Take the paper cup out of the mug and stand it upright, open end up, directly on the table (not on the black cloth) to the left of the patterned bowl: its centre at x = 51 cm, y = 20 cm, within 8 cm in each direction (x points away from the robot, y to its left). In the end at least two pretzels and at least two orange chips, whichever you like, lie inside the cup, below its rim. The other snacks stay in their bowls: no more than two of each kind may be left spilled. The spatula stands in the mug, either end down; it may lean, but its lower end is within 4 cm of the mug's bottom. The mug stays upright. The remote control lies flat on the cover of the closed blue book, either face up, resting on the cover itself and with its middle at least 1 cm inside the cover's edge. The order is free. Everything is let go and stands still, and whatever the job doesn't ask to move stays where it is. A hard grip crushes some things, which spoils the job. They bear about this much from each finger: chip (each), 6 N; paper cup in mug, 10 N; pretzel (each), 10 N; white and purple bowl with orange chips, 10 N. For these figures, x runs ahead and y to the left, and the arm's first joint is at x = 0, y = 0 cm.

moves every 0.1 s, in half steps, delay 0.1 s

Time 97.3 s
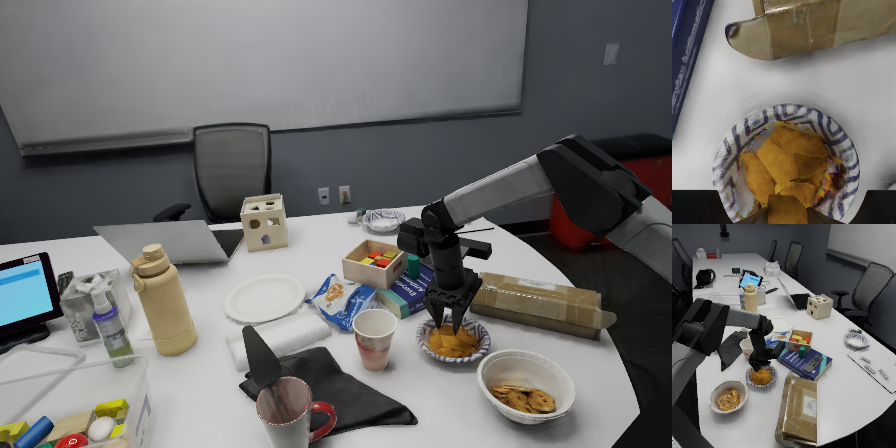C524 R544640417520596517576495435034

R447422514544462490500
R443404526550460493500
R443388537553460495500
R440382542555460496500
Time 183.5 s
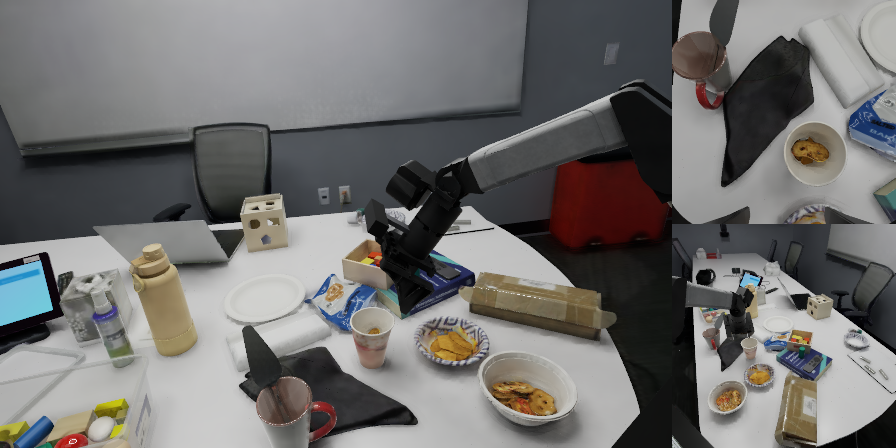C524 R519611406441581501500499600066

done
